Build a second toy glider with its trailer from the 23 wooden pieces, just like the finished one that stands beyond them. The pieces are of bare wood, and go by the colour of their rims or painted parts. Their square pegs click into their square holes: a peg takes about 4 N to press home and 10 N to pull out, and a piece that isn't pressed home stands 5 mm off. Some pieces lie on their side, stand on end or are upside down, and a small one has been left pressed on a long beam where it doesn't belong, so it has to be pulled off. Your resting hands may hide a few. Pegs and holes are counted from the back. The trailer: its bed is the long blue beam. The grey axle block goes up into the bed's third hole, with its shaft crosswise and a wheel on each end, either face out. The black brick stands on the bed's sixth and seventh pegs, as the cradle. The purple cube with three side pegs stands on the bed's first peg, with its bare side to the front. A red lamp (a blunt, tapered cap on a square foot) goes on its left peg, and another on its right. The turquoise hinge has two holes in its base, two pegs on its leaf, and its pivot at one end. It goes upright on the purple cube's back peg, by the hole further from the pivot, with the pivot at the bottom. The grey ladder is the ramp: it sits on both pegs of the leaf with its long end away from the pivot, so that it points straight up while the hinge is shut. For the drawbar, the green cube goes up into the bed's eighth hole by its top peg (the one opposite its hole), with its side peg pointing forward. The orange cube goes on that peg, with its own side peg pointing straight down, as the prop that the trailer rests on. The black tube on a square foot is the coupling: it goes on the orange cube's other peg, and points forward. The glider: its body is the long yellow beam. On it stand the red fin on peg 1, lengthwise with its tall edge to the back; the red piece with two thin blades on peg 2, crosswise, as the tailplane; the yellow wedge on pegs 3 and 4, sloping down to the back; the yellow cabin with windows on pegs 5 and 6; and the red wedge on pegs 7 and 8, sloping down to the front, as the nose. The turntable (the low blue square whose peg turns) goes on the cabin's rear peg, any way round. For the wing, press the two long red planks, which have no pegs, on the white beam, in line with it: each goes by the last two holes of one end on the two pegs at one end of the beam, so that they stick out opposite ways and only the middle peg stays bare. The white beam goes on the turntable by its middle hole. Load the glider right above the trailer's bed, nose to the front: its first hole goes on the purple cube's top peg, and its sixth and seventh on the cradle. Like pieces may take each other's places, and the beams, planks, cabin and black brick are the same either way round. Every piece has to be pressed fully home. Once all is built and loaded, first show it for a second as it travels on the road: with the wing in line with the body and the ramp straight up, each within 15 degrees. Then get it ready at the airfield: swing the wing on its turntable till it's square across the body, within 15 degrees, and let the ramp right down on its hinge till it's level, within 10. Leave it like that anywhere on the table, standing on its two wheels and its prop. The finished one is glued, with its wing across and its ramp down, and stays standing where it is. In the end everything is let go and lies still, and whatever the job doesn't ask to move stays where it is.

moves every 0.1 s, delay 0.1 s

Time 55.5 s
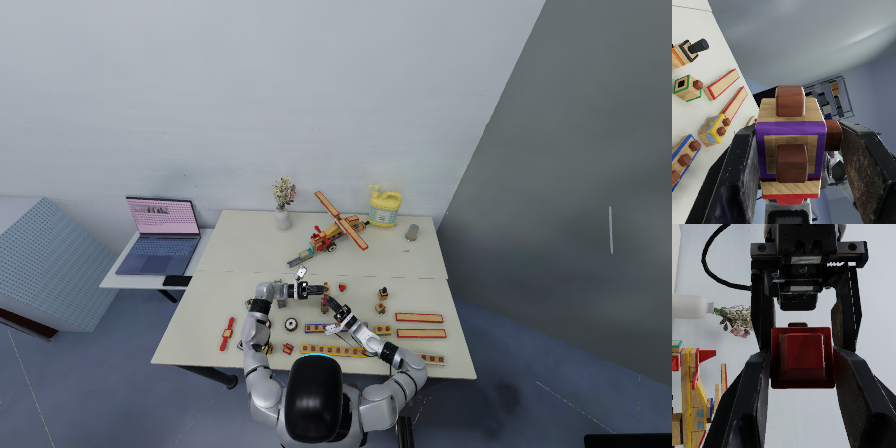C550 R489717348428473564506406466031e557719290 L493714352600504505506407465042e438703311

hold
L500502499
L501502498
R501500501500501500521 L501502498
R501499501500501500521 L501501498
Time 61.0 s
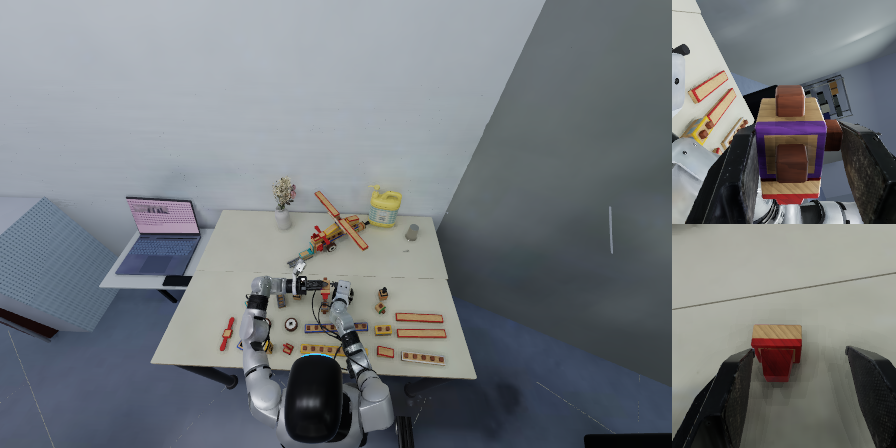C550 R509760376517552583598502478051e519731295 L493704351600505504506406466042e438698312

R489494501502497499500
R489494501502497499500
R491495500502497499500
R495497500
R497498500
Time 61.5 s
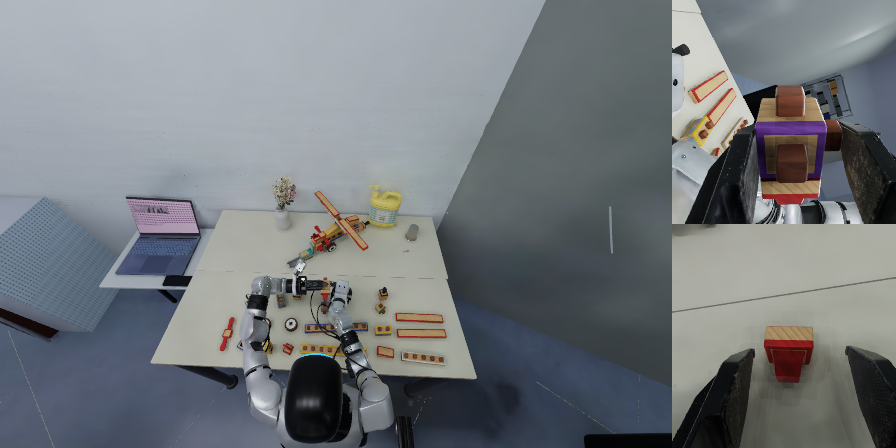C550 R507758377516551585598503480051e518731295 L493704351600505504506406466042e438698312

hold
hold
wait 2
R500507503
R500511506
R501513508
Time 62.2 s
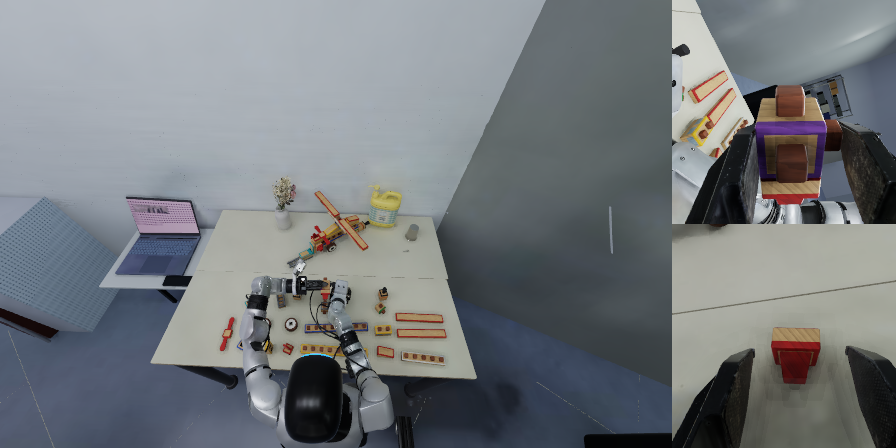C550 R506760377514551585598503481051e518730296 L493704351600505504506406466042e438698312

R502507506
R503506505
R502505505
R502505506
R502506506
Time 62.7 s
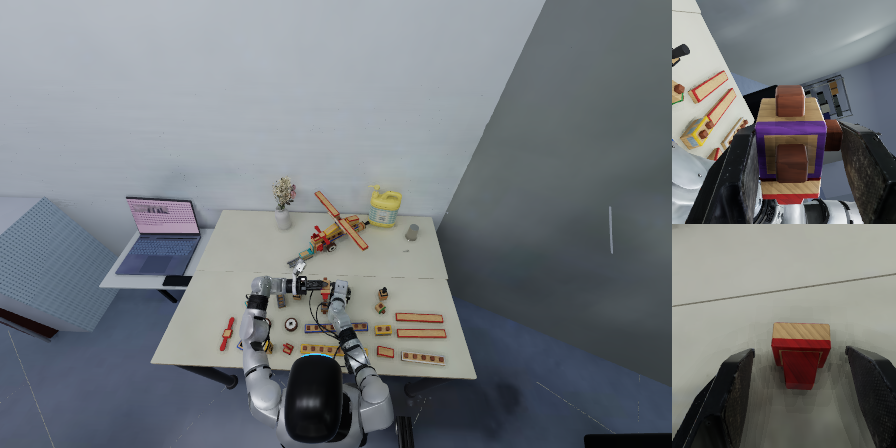C550 R506764379514551585598503481051e516727299 L493704351600505504506406466042e438698312

R502504505
R502504504
R502503504
R502501503
R502500502
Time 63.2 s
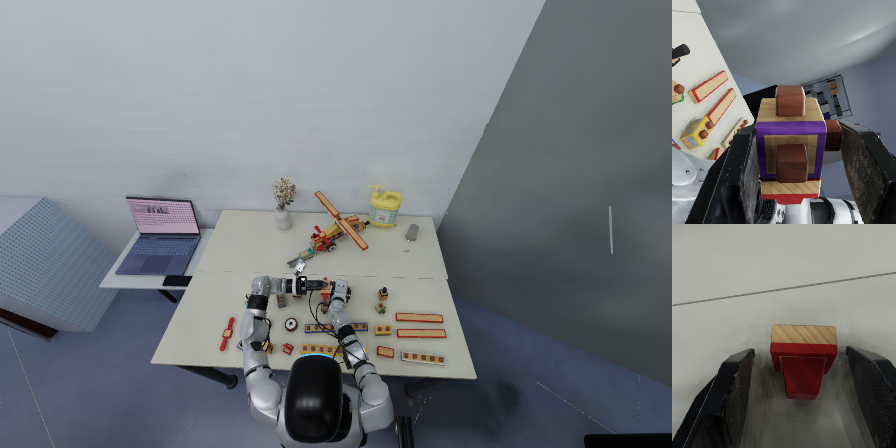C550 R507766381515551585598503481051e515724301 L493704351600505504506406466042e438698312

R500498501500500500460
R501499501500500500460
R500498501500500500462
R501499501500500499469
R501500501500500499469
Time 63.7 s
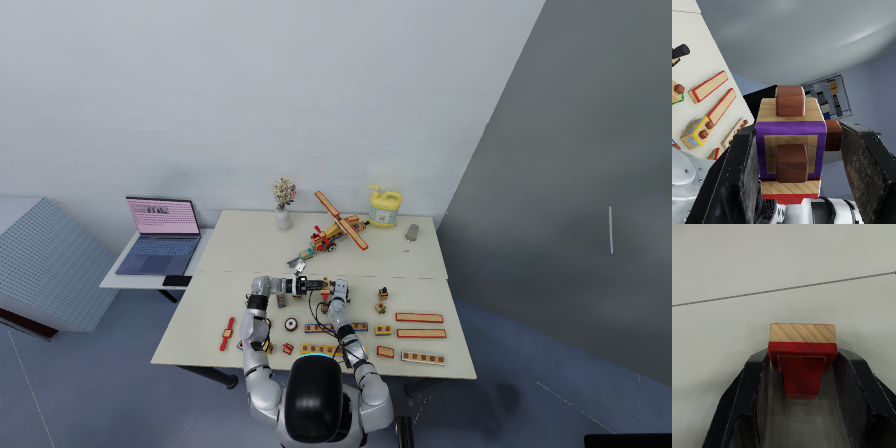C550 R507766381514551585598504481031e515724301 L493704351600505504506406466042e438698312

R500499501500500499469
hold
hold
hold
hold
hold
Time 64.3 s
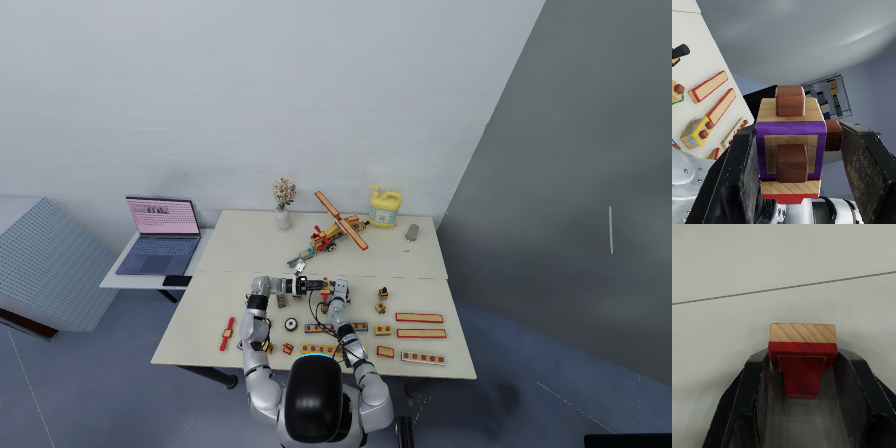C550 R507766381515551585598503481031e515723301 L493704351600505504506406466042e438698312

hold
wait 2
R501495500 L503505500507501504490
R501489500 L505510500514502507490
R501480500 L506514501519502511490
R501475499 L506514501520502511490
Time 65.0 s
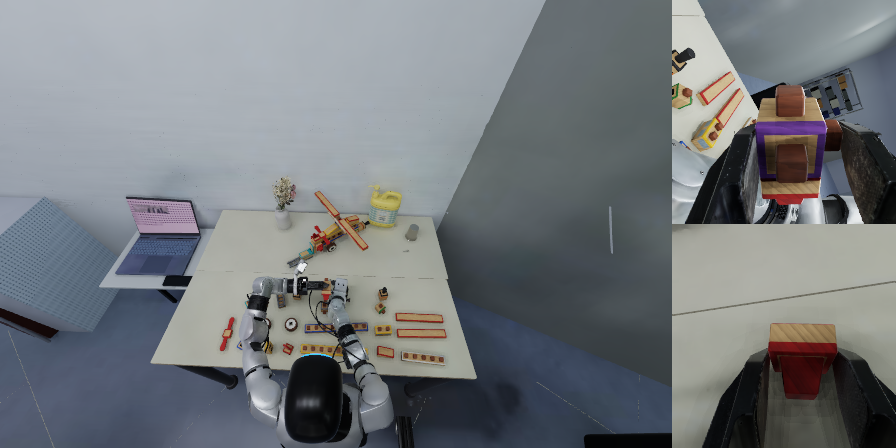C550 R507762381515550585598503481031e517725301 L494707351599510503510412454042e437699311

R502477500498492503490 L506513501521503511490
R504483501496485507490 L506514502521503512490
R507488499495480509490 L506514502521502512490
R503490495495478510490 L506514502521502511490
R504490490495478510490 L506514503521502511490
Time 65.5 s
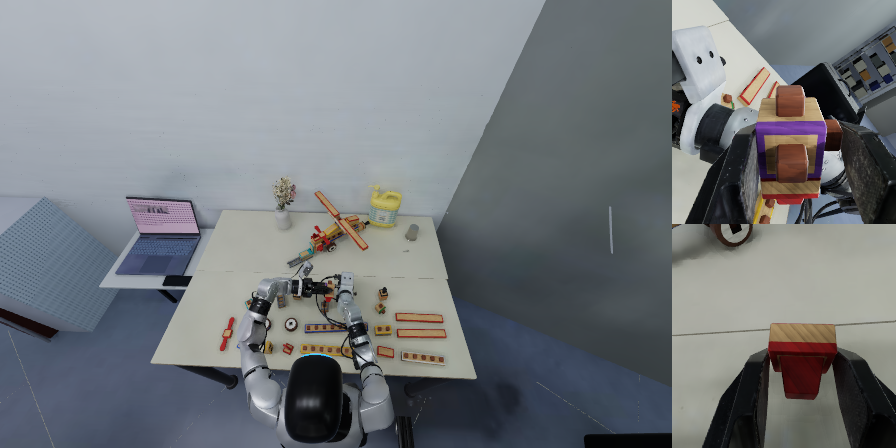C550 R511753382495553585600509500031e526726300 L497712351597523504519431430042e436701310

R505488486496478510490 L506513503522502512490
R507487480495478509490 L506513503522502512490
R508486476495478509490 L505513503522502512490
R509486471494478509490 L506512503521502511490
R510486467494478508490 L505512504521502511490
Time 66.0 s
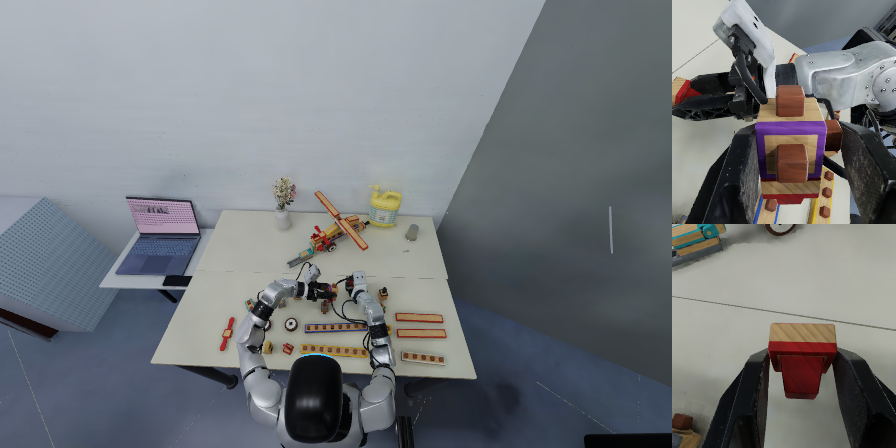C550 R515746375464555575593520530031e541725298 L500718351593535509524459412042e434703309

R511487463493479507490 L505512504522502511490
R510487461493480507490 L505512505522502511490
R509489460492482506490 L505512504522502511490
R510489460492483505490 L505511504522502511490
R510490459491484505490 L505511504522502511490
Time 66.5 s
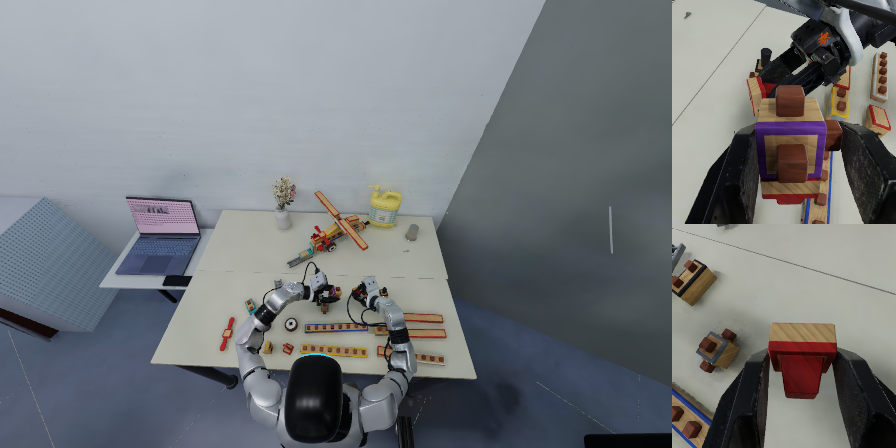C550 R520741360441558556579529553031e554720293 L503723351588544517523490403042e433705308

R511492459491486504490 L505511505523502511490
R510494458490487504490 L505511504523502511490
R510494458490488503490 L506511504523502511490
R500497478493492503490 L506510504522502511490
R490500498497497503490 L506510505522502511490
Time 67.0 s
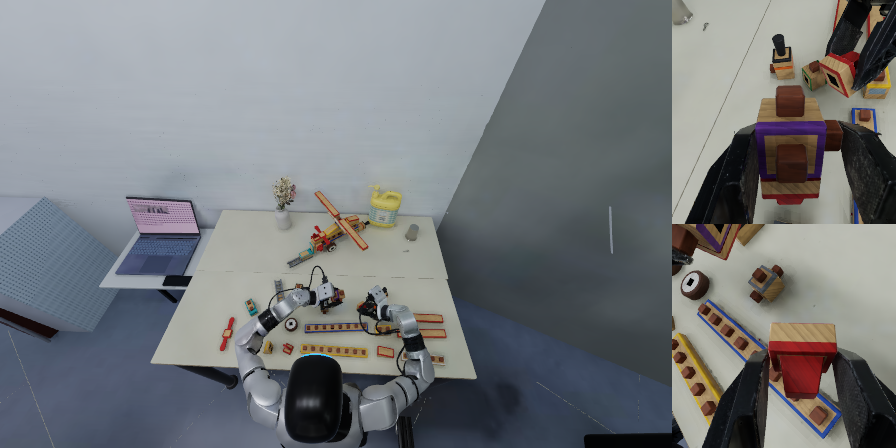C550 R522739343431562536567538564031e561715288 L505729352582549529519524405042e433707308

R490501506498500503490 L506510504522503511490
R500501505 L507510503523503511490
R506499503499503501490 L507510503523503511490
R505498502 L508509503523503510490
R505498502 L508509503522503510490e506510500
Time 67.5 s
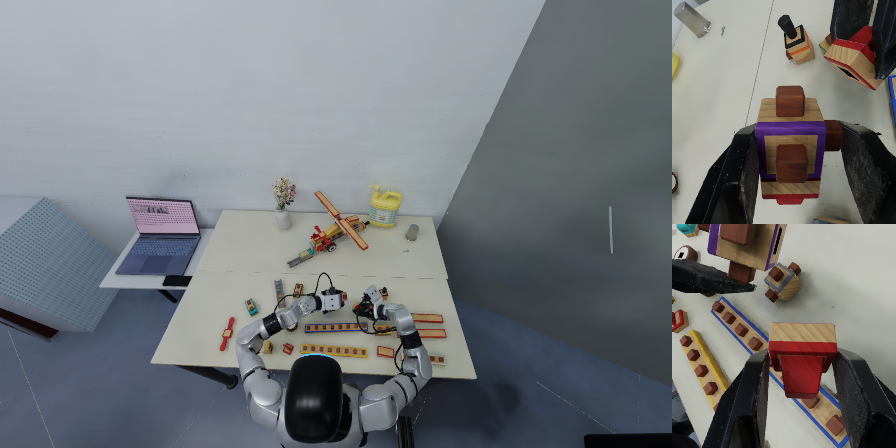C550 R519740345428561534565540565031e560715289 L508735353576550542508556418042e434709308

R505498502 L508509503522503510490
R504499501 L507508504523503511490
R502499500 L506508505524502511490
L507507503522503510490
L507505503519503508490
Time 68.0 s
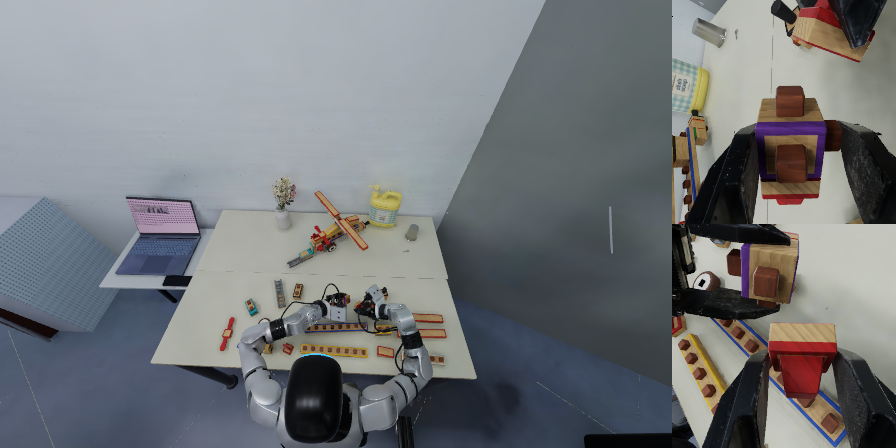C550 R520739345429561535566540563031e560715289 L510740353571547553495578437042e436711308

L505504503516502507490
L506502503516502507490
Re503496499 L505502504516501507490
Re503495499 L506502503517502507490
L505500503513502504490
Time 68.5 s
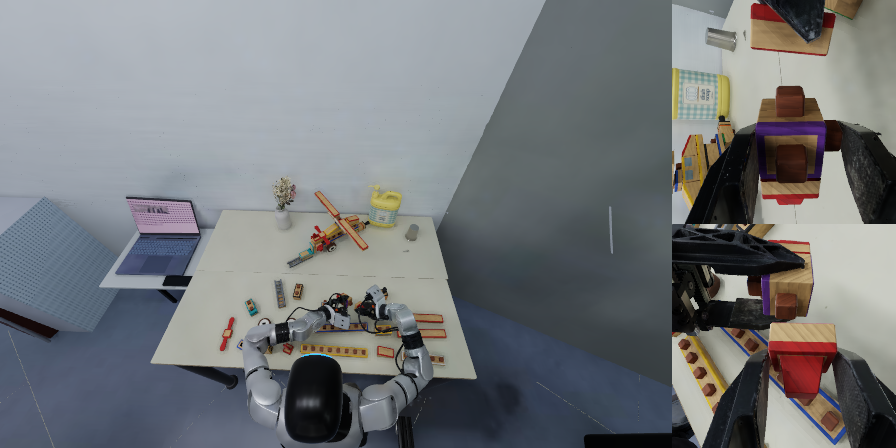C550 R521739345429561535566541563031e561715289 L512743353568543559487587452042e438713308

R497500501 L503497503508501502490
L502495503505500500490
L503495501504501500490
L504494501504501500490
L504495501503501500490
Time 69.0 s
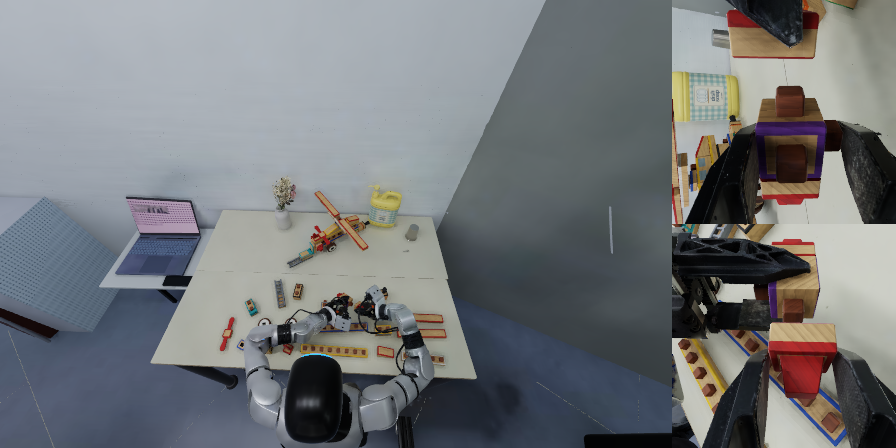C550 R520739345429561535566541563031e561714289 L512743353568541561485589457042e439713308

L503495501
L501496501
L500497501
L500498501
hold
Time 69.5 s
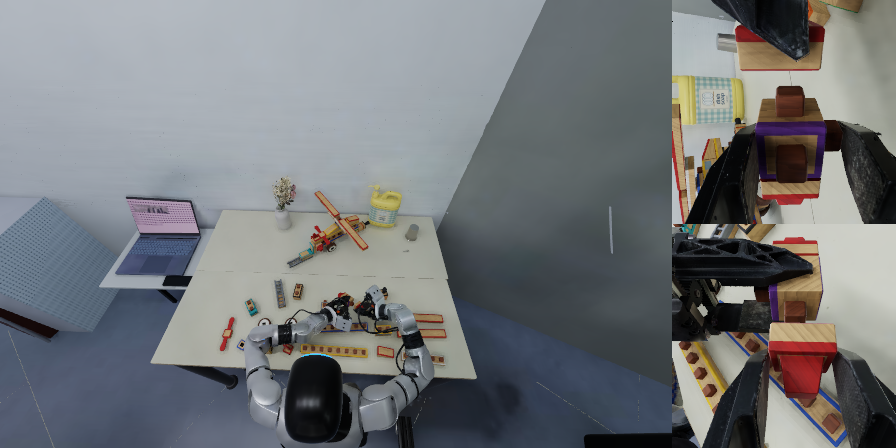C550 R520739345429561535566541563031e561714289 L513742353568540561485590459042e439713309

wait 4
R498501500
R495502501500499500490
R492502502
R492503502
R495503502
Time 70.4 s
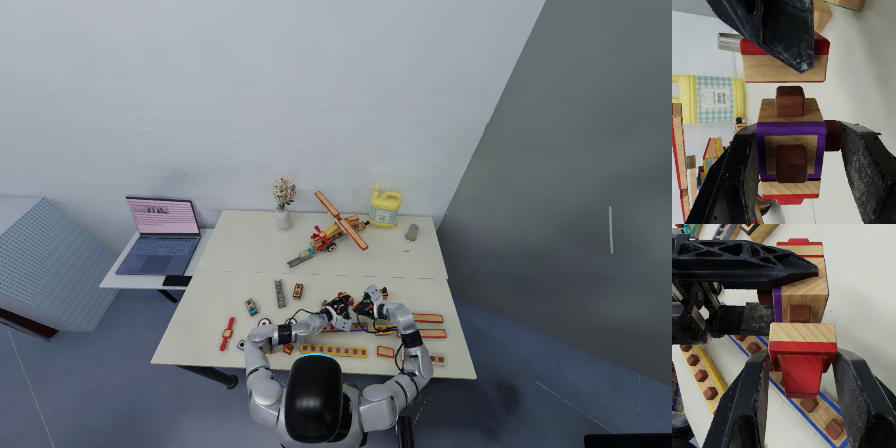C550 R518740346428560534565541564031e560714290 L513742354568540561485590459042e439713309

R497503502
R498502501
R499502501
hold
hold
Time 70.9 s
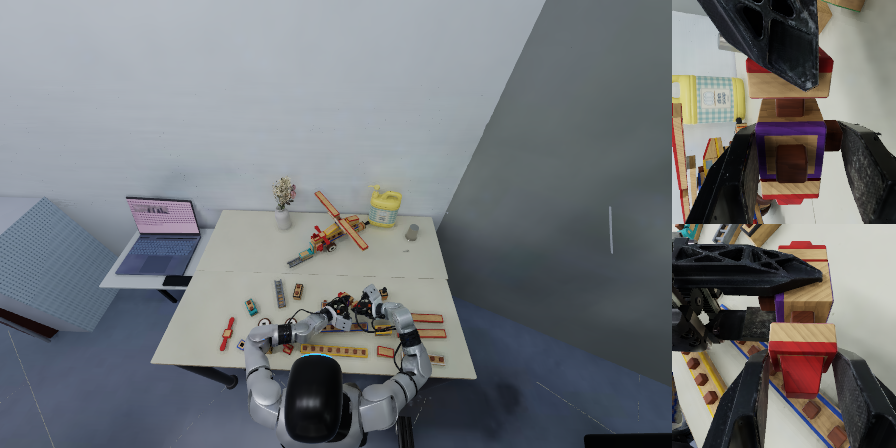C550 R517740346428560534565541564031e560715291 L513742354568540561485590459042e439713309

R499501501500499500490
R499501501
R499501501
R499501501
R498501502
R498500502
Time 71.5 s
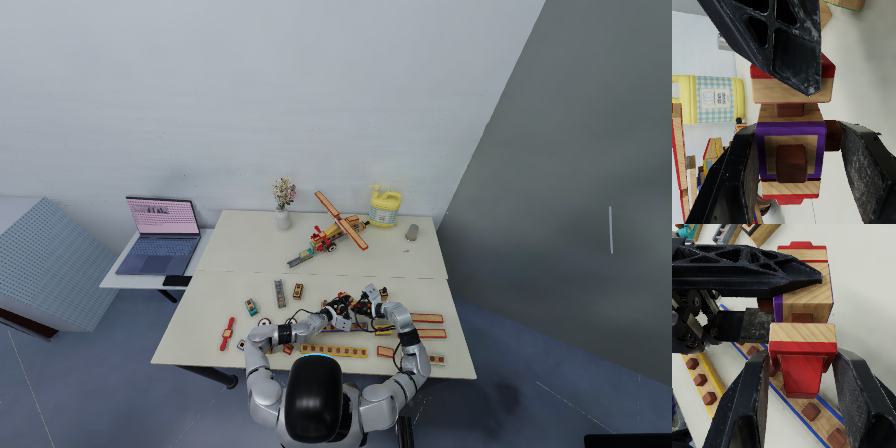C550 R517740347428561534565541564031e559715291 L513742354568540561485590459042e439713309

R497500502
R498500502
R497500502
R497501502
R497500502 L503500498500501499490
